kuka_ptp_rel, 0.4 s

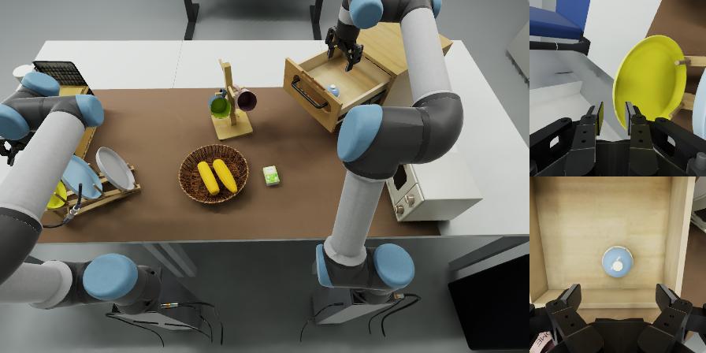R joints -185 -66 58 -81 -90 51, 668 -315 368, -1 0 -100, -83 -56 1, 83. L joints -176 -100 111 -83 -52 -28, 327 696 297, -28 60 -75, 31 -68 -67, 26. Camera -193 -9 1022, 52 -3 -85, -4 -100 1

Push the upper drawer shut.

R: PTP_REL {A1 5.25, A2 -1.88, A3 4.86, A4 -4.81, A5 -4.81, A6 4.81}
R: GRIP(83.2)
L: PTP_REL {A1 -0.07, A2 0.02, A3 -0.01, A4 0.05, A5 -0.02, A6 -0.09}
L: GRIP(25.6)
